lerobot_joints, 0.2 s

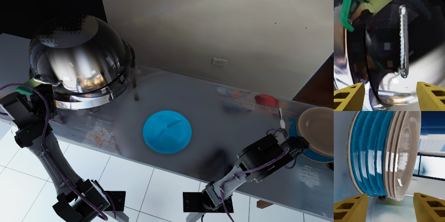R joints -61 104 40 46 2 -90, 224 -647 117, 43 -85 -31, 15 -27 95, 47. L joints 43 61 64 -27 34 -67, 302 385 349, 94 12 -33, 34 -12 93, 54. Camera -166 -40 941, 56 -1 -83, 1 -100 2
{"right_j1.pos": -61.3, "right_j2.pos": 104.4, "right_j3.pos": 40.4, "right_j4.pos": 45.9, "right_j5.pos": 1.6, "right_j6.pos": -90.2, "right_grip.pos": 51, "left_j1.pos": 42.8, "left_j2.pos": 60.8, "left_j3.pos": 64.4, "left_j4.pos": -26.8, "left_j5.pos": 33.7, "left_j6.pos": -67.2, "left_grip.pos": 58}

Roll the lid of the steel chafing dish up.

{"right_j1.pos": -61.8, "right_j2.pos": 106.6, "right_j3.pos": 41.4, "right_j4.pos": 49.7, "right_j5.pos": 0.6, "right_j6.pos": -90.2, "right_grip.pos": 50, "left_j1.pos": 41.2, "left_j2.pos": 59.8, "left_j3.pos": 63.0, "left_j4.pos": -19.9, "left_j5.pos": 30.0, "left_j6.pos": -74.5, "left_grip.pos": 54}
